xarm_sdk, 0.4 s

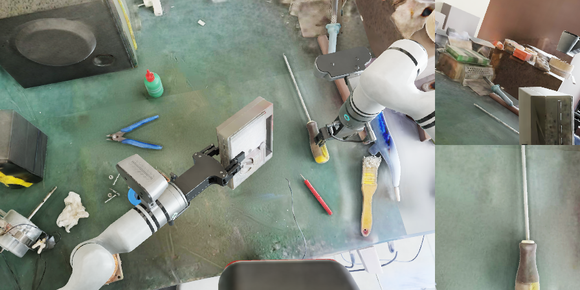R 373 -200 76, -1 0 -100, 23 -97 0, 51. L 329 28 138, 62 -74 -25, -64 -66 39, 41. Camera 120 59 912, 28 -1 -96, -3 -100 0
right.set_servo_cartesian([372.6, -200.0, 75.7, -179.9, 0.4, 13.2])
right.set_gripper_position(678)
left.set_servo_cartesian([329.0, 28.1, 138.2, 123.0, -62.2, 9.8])
left.set_gripper_position(541)

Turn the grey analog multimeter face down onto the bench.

right.set_servo_cartesian([372.9, -200.2, 74.7, -180.3, 0.4, 13.4])
right.set_gripper_position(681)
left.set_servo_cartesian([324.3, 27.6, 136.3, 226.8, -67.8, -99.0])
left.set_gripper_position(0)
